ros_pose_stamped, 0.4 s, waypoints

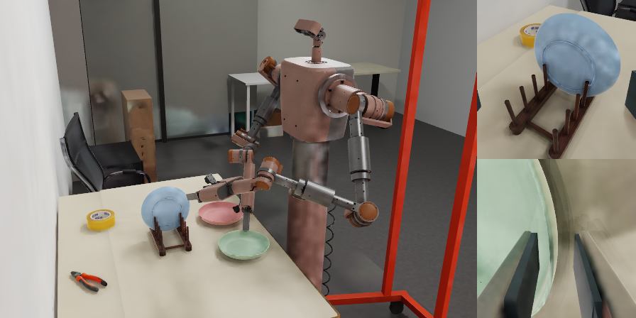R 368 179 36, 26 52 -82, -36 -73 -58, 18. L 573 251 247, 50 -78 -36, -84 -54 -1, 78. Camera 941 1677 908, -32 -88 -34, -94 34 0
right_pose: {position: {x: 0.3678, y: 0.1787, z: 0.0363}, orientation: {x: -0.928, y: 0.216, z: -0.070, w: 0.296}}
right_gripper: {position: 0.0182}
left_pose: {position: {x: 0.5730, y: 0.2514, z: 0.2473}, orientation: {x: 0.722, y: -0.399, z: 0.497, w: 0.269}}
left_gripper: {position: 0.0780}

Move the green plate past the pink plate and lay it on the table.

right_pose: {position: {x: 0.3590, y: 0.1242, z: 0.0926}, orientation: {x: -0.929, y: 0.213, z: -0.072, w: 0.295}}
right_gripper: {position: 0.0186}
left_pose: {position: {x: 0.5722, y: 0.2500, z: 0.2501}, orientation: {x: 0.723, y: -0.398, z: 0.496, w: 0.270}}
